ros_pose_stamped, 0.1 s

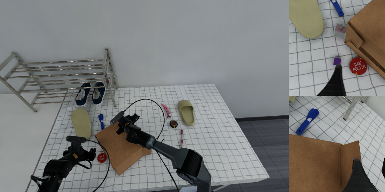R 383 85 214, 74 29 -61, 58 -73 36, 33. L 214 268 210, 60 -7 -79, -13 -99 -1, 78. Camera -73 -9 926, 67 -3 -74, -4 -100 1
right_pose: {position: {x: 0.3831, y: 0.0853, z: 0.2144}, orientation: {x: 0.820, y: 0.366, z: 0.440, w: 0.021}}
right_gripper: {position: 0.0333}
left_pose: {position: {x: 0.2137, y: 0.2682, z: 0.2102}, orientation: {x: 0.945, y: -0.062, z: 0.321, w: 0.018}}
left_gripper: {position: 0.0775}

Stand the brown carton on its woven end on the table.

right_pose: {position: {x: 0.3770, y: 0.0714, z: 0.2054}, orientation: {x: 0.847, y: 0.338, z: 0.404, w: -0.066}}
right_gripper: {position: 0.0345}
left_pose: {position: {x: 0.2139, y: 0.2683, z: 0.2103}, orientation: {x: 0.945, y: -0.062, z: 0.321, w: 0.018}}
left_gripper: {position: 0.0778}
